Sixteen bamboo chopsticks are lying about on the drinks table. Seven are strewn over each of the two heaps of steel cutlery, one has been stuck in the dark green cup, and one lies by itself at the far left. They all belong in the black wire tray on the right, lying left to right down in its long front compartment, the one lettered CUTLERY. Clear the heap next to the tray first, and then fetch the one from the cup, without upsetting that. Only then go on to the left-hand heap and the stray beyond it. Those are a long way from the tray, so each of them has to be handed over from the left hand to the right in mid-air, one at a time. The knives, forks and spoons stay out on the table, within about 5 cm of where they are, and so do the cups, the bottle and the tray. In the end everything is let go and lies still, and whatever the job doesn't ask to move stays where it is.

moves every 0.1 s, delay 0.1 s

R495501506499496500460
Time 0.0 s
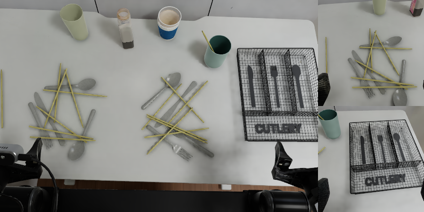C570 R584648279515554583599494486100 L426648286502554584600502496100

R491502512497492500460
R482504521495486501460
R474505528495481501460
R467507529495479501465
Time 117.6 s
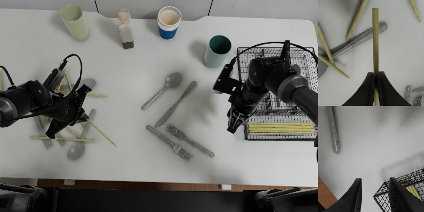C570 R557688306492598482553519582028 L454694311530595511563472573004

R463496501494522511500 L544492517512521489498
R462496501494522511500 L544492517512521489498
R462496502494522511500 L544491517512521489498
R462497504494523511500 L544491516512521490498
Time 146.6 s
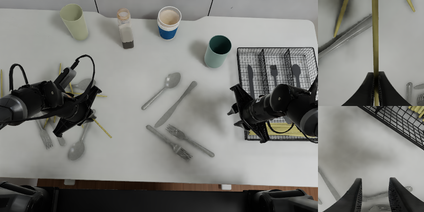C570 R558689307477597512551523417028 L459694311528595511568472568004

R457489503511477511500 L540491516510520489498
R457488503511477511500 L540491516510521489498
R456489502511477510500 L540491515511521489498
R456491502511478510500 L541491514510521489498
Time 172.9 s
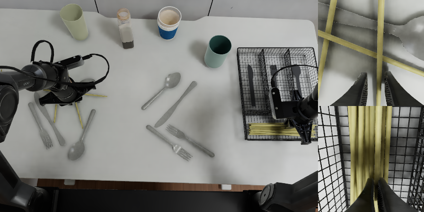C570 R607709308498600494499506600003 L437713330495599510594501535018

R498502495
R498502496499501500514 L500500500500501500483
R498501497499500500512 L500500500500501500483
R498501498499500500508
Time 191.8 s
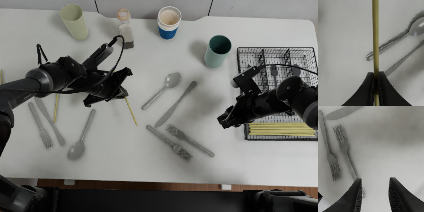C570 R550686308456589508577533554028 L482692327551585514577448537004

R466490504495512509500 L525494495505515493498
R465491504493513510500 L527494495505516492498
R461492504492514510500 L529493495506517491497
R467492505494512509500 L524494495505514492498
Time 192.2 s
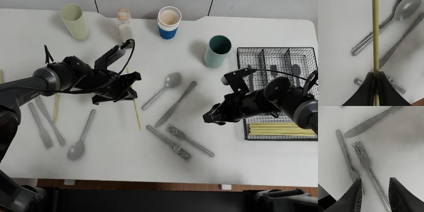C570 R539685308449586508580544540028 L489691326558581510578441521004

R465491506493513509500 L530493494505514492498
R460490507491514510500 L536492493505515491497
R467490506493511508500 L531492494504513493498
R465489507492512508500 L519494496502508495498
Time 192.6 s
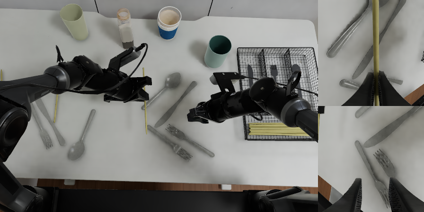C570 R528684307443582507581555523028 L498690324565576504576435505004

R465489507491512508500 L509495498501503496498
R468490507492511508500 L504496500500501497497
R471490506494507507500 L503497500
R474491506497504505500 L503497499
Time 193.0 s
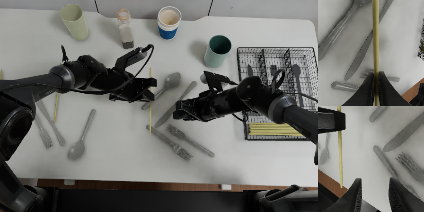C570 R519683308438578505579561507028 L501689323566575503575434501004

R476491506499503504500 L503497499
R479491506499502504500 L502498500
R482492506500502504500 L501498500
R484492506500501504500
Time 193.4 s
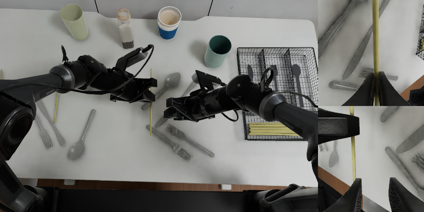C570 R512682308436577503577564502028 L502689323567574502574433501004

R485492505500501503500
R485491505500501503500
R486491505500501503500
R488492506501501503500
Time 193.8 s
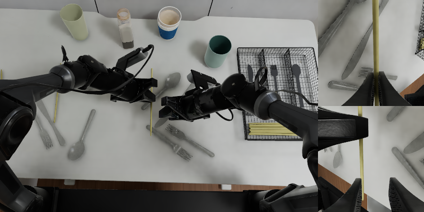C570 R509682308435576502576565500028 L502689322568574501574432501004

R490492506501501503500
R493493505501501503500
R494493505
R494493505
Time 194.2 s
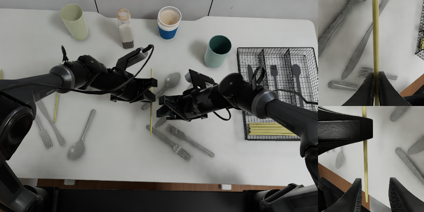C570 R508682308434575502575566499028 L502689322568574501574432501004

R495493505
R496494504
R497496502
R498498500
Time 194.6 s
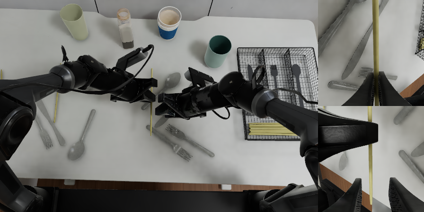C570 R507681309433574503574567499028 L502689322568574501574432501004

hold
hold
hold
hold
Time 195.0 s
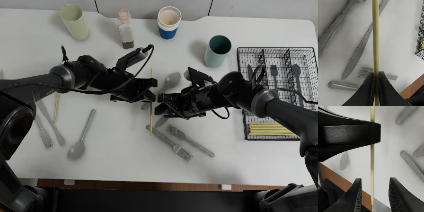C570 R506680309433574503574567500028 L502689322568574501574432501004

R492506501
R484513501
R479519501
R478523502
R486516502
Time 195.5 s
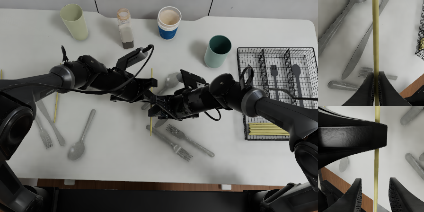C570 R501684309433574502574567500028 L502689322568574501574432501004

R494508502
R499502502
R500501501
hold
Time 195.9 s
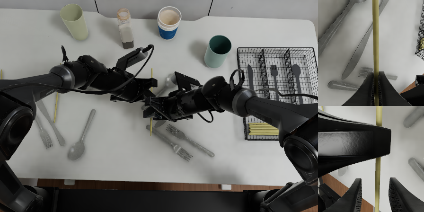C570 R499687310433574503574567500028 L502689322568574501574432501004

R501502501
R501502501500500499472
R501501500500500499472
R501501500500500500487
R501500500
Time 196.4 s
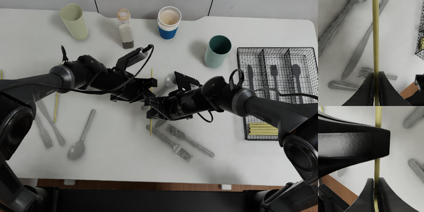C570 R499687310433574503574567500003 L502689323568574501574432501004

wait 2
L500500500500500500519
L500500500500500500519
R513501500500501499498 L495495500500500500513
R526502500499502499498 L491490500
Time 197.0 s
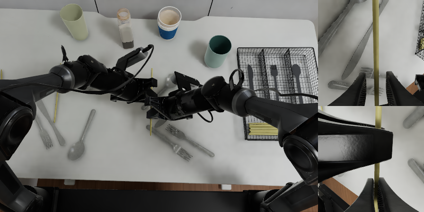C570 R499687310433574503574567500003 L502689323568574501574432501021

R538503499503499497498 L484488500
R543502498507494496498 L478489500500500502500
R539501497508491496498 L478492499
R540501496510488495498 L473498498499500506500
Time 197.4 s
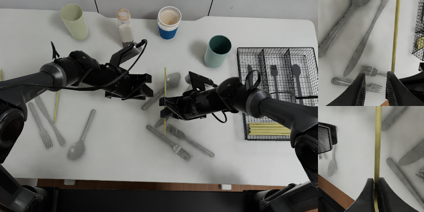C570 R510689311436576506576564502003 L498684324568573503573432500022

R542501496511485494498 L468503499499500509500
R533500495509487494498 L472505499499500508500
R534501495509486494498 L471507499499500509500
R538501495510485493498 L468507500499500510500
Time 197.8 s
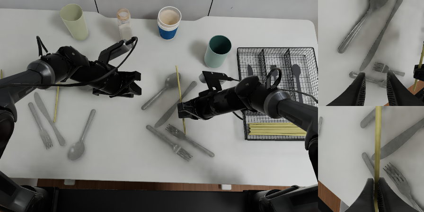C570 R522689311440580506579558519003 L489684325563577503578437500022

R534501495509486494498 L472506499499500509500
R536502495509485493498 L471507501500499510495
R539502495509484493498 L469508502500499510495
R534502495507487494498 L473507502500499509500
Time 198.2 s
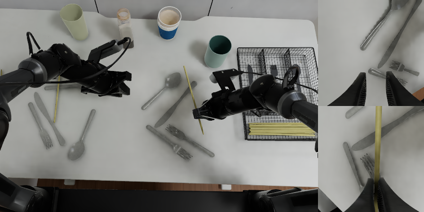C570 R534690311445583506579549537003 L480686326556583503583444500019

R536502495507485493498 L471507502500499510500
R539502494507484492498 L469507502500500510500
R534501495506486493498 L473506503500500509500
R536501497506485492498 L471506504501499509500
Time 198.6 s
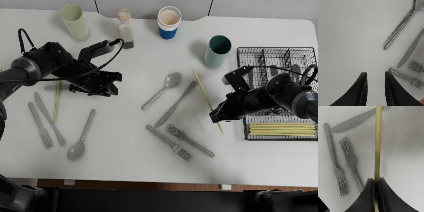C570 R546691311451587505575540552003 L471689327547588503588453500018

R539500498506483492498 L469506505501499510500
R533499499506486493498 L473505504501499509500
R535500499505484492498 L470506505501499510500
R538500499505483491498 L468507506501499511500
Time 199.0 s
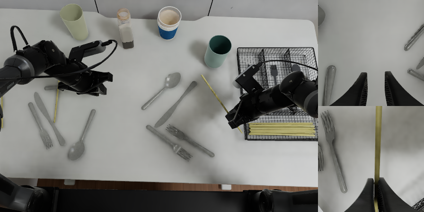C570 R558692310458591503569530566003 L463691329539592504592461500018

R532499500504485493498 L473505506501499509500
R535501498502484492498 L470506506501499510500
R538502498501482492498 L466508506501499511500
R531502497500485494498 L472507505501499509500
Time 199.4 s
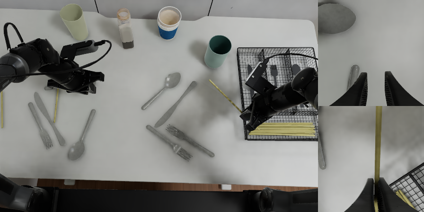C570 R569692311465594501558521578003 L454692330530595505595470500018

R533503497499483493498 L470509506501499510500
R537504497498481492498 L466510507501498511500
R529503497498486494498 L473509506501498509500
R532503496498484494498 L470510507501498510500
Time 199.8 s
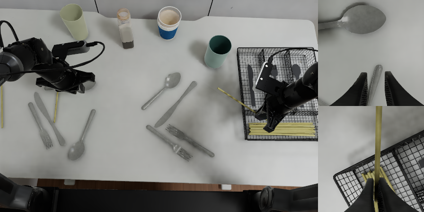C570 R580693311474596496544516588003 L445693331521598505598479500018

R536503496497481493498 L466511509501499512500
R543503497496478492498 L459512510502498514500
R546503496494476491498 L456513511502498514500
R545503496493476492498 L458512510502499512500
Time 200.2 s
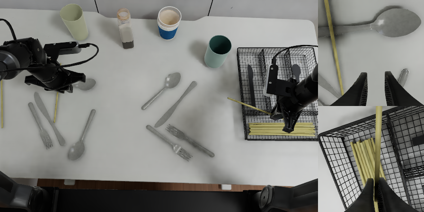C570 R591694311483598489526515595003 L434696333510599505600490501018

R541503495493478493498 L462511509502499509500
R530502495494484495498 L472509508502499506500
R525502495495490496498 L484506507502500504500
R522501496495494497498 L492504505501501503500
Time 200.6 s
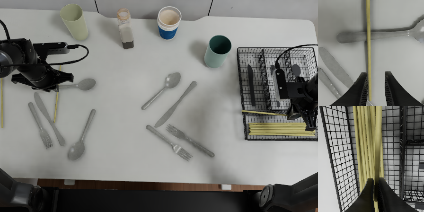C570 R603695310493598482505519598003 L424698335501600506600499503018

R521501496496497498498 L495503504
R518501496497498499498 L496503504
R515501496497498499498 L497504503
R512501496497498499498 L497504502
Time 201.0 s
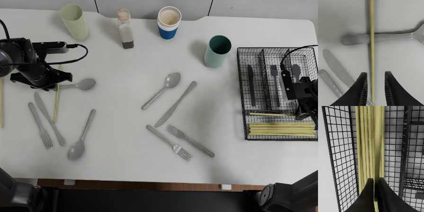C570 R609695310496598479502521598003 L423698336500600506600500502018

R511500496497498499498 L497503502
R511500496497498499498 L498502502
R511500496497499499498
R509500495497499499498
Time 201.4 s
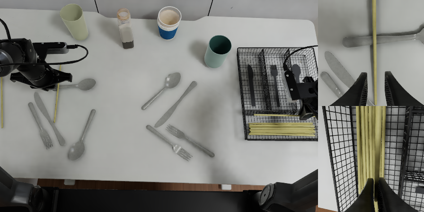C570 R612695310497598478500522598003 L422699336499600507600501501018

R506500495
R503500495
R502500496
R502500496
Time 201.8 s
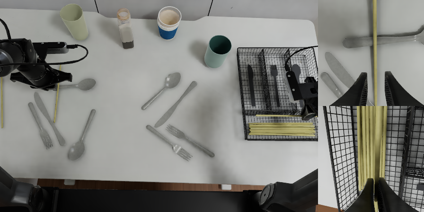C570 R614695310498597477500523597003 L422699336499600507600501501018

R502500497
R501500498
hold
hold
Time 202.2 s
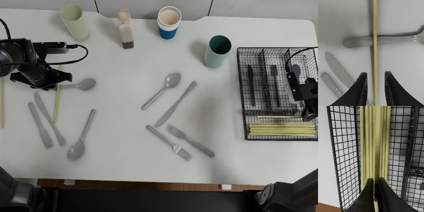C570 R614695309498597476500524597003 L422699336499600507600501501018

hold
R500507498 L500515500
R500515495 L500530501
R500514496 L500526500
R500521494 L501529499
R500527492 L501532499
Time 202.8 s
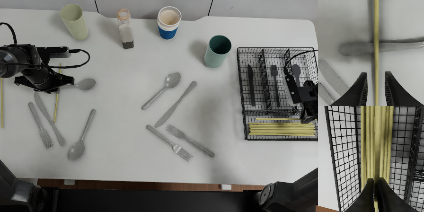C570 R614699308498597475499525597003 L422707337499600507600501502018

R500531490 L501524499
R500530491 L502513498
R499519495 L502503499
R499510498 L502501499
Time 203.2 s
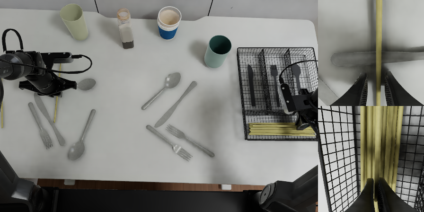C570 R614707305498597475499525597003 L422713337499600507600501502018

R499504499 L502501498
R499503498 L502501498
R499503498 L502500498
R499503498
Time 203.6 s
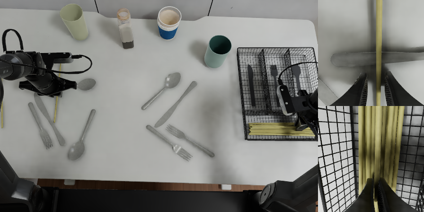C570 R614708305498597475498525597003 L422714336499600507600501502018

R499502499501501500514 L501500499500500499483
R499501499501501500512 L501500500501500499483
R500500500500500500507
hold
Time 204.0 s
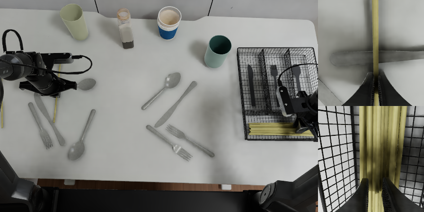C570 R614709305498597476499524597014 L422714336499600507600501501004

hold
hold
R500485504 L500494500
R500470508 L500489500
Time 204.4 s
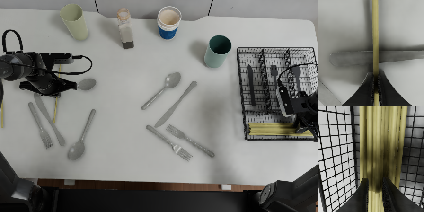C570 R614709305498597475499525597014 L422714336499600507600501501004

R500471508 L500489500
R486465510505502500500 L500480500
R471460511509503500500 L500471500
R460465510511510502500 L508464498498500497497
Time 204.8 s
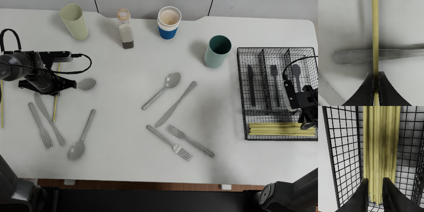C570 R614700307499597477500523597014 L422710337500600509600500501004

R455475505510517504500 L517460498499500494497
R454485501508521507514 L528466497499501491497
R454489501508522508514 L537472495499502489497
R468493502506516506507 L529482497499502492497
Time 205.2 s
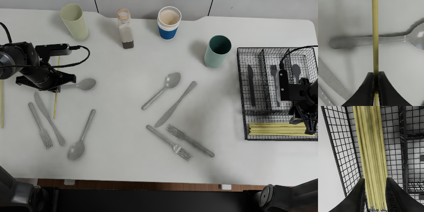C570 R601692309493599488517513598024 L428701335506599508600494503004

R468494503506516506500 L531485497499502491497
R463493503506518507500 L535486496499502490497
R470494503505514506500 L528488497500502492497
R467494504504515507500 L532489496500502491497
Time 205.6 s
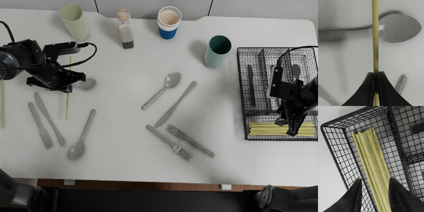C570 R591690309486599495534510593028 L438697334516598507599483503004

R463493504504517508500 L537490494499502490497
R469494503504514507500 L529492494499503492497
R466494503503516508500 L532491493499503491497
R461493503503517509500 L536491492499503489497
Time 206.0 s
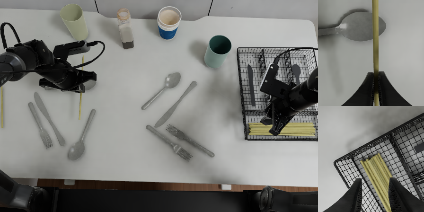C570 R581689309479598500548511587028 L448696333526596507597474502004

R469494503502514508500 L530492493499502492497
R466494503501515509500 L532491493499502491497
R461493503501517510500 L536490492499502490497
R468494503501514508500 L530491494499503491497
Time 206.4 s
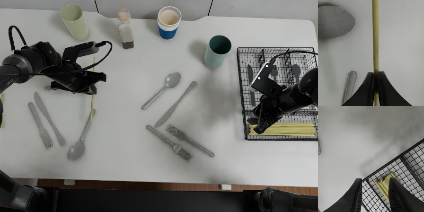C570 R571688309471596503561516578028 L458695331535594506594465503004

R466493503499515509500 L533491494500503491497
R461492503498516511500 L536491493500503490497
R467493502499513509500 L530492494500503491497
R465492502498514510500 L532492494500502491497
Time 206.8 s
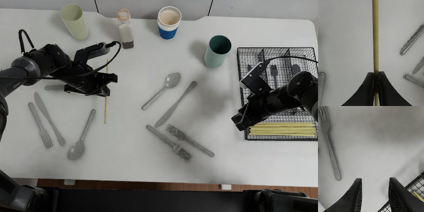C570 R560687309463593506571524566028 L469693329544590505590456502004

R461492502496515510500 L536493494500502490497
R467493502497513509500 L530494495500502492497
R464493502495514510500 L532495495500502491497
R460493502494515511500 L536496495499502490497
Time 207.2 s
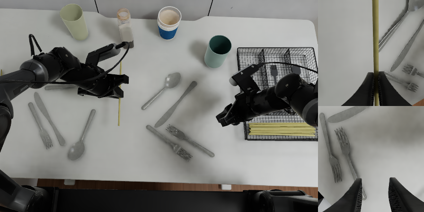C570 R549685309455589507577534554028 L479691327553585504585447501004

R467493502495512509500 L530497495499502492497
R466495501493513509500 L532496494499502491497
R461496500490514510500 L536495495500502489497
R468497500492512508500 L530496496500503491497
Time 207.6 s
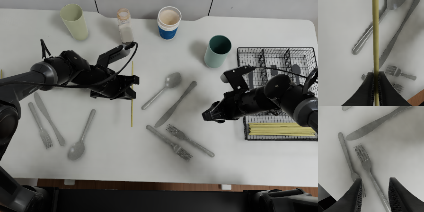C570 R538684309448585508580545540028 L489690325560580504580439502004

R466495501491513508500 L532496495500503493497
R462494502490514509500 L535495494500502494497
R469495503492511507500 L529495496500502495497
R467493505491512508500 L518495500501502497497
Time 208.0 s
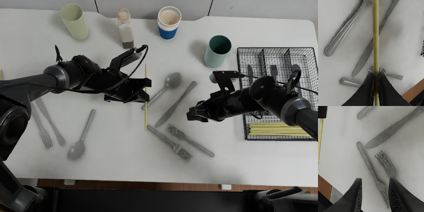C570 R528683308442582506580555523028 L499689323566575502575434502004

R466493505491512508500 L508496502
R468493505492511507500 L505496503
R472493504494508506500 L505497502
R475494504496505504500 L505497502
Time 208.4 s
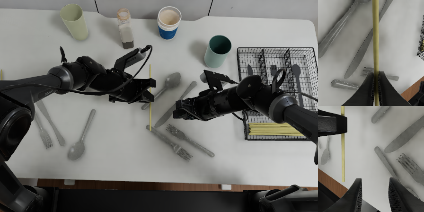C570 R518682308438578505578562508028 L501689323567574502574433502004

R477494504497503504500 L503498500
R480495504498502503500 L502498499
R483495504499502503500 L501499498
R485495504499502503500 L501499498
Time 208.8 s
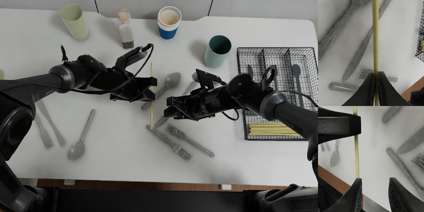C570 R512682308436576503577564503028 L502689323567574503574433501004

R486496504500502503500 L501500498
R486496504 L501500498
R486495504500501502500
R488495504
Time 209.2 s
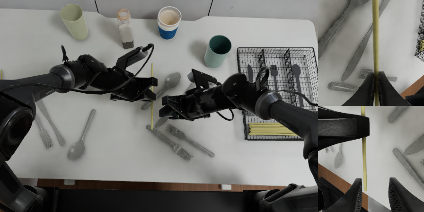C570 R509681308434575503576566501028 L502688323568574502574432501004

R491496504
R494497503
R495497503
R495496503
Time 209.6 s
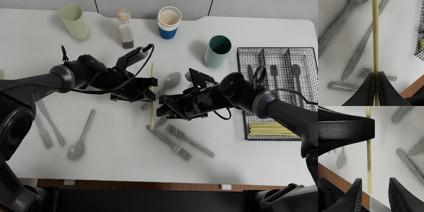C570 R508681309434575503575566500028 L502688323568574502574432501004

R495497503
R496497503
R498498502
hold
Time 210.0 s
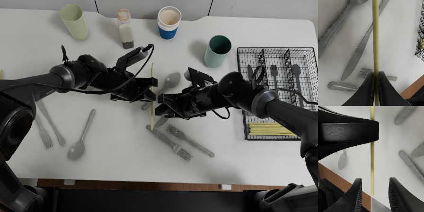C570 R507680309434575503575566501028 L502688323568574502574432500004

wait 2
R493507501
R485514501
R480520501
R478521501
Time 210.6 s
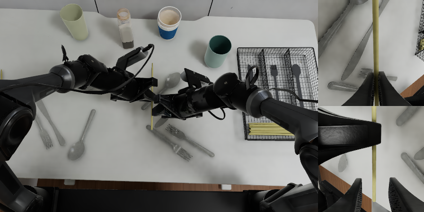C570 R504683310434575503575566500028 L502688323568574502574432500004

R486514501
R493506501
R498501501
hold
